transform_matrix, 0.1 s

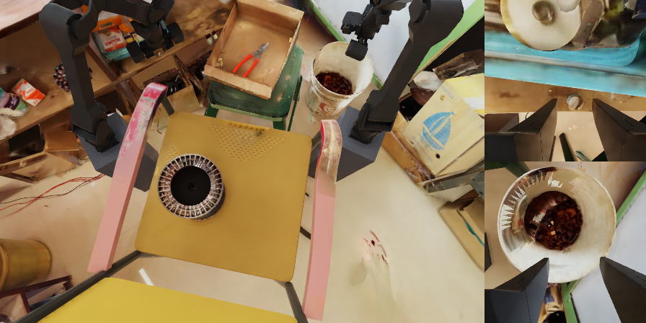R 347 -444 34, 16 -2 -99, 88 -45 15, 45. L 343 261 20, 20 13 -97, 49 -87 -2, 31. Camera -294 -11 903, 25 -1 -97, -3 -100 0
right matrix: 0.443 0.883 0.156 0.347 0.895 -0.446 -0.021 -0.444 0.051 0.149 -0.987 0.034; gripper: 0.045
left matrix: 0.849 0.487 0.205 0.343 0.470 -0.873 0.131 0.261 0.243 -0.016 -0.970 0.020; gripper: 0.031

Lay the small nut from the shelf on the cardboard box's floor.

right matrix: 0.443 0.883 0.157 0.347 0.895 -0.446 -0.021 -0.444 0.051 0.149 -0.987 0.034
left matrix: 0.846 0.493 0.203 0.345 0.474 -0.870 0.134 0.263 0.243 -0.017 -0.970 0.011
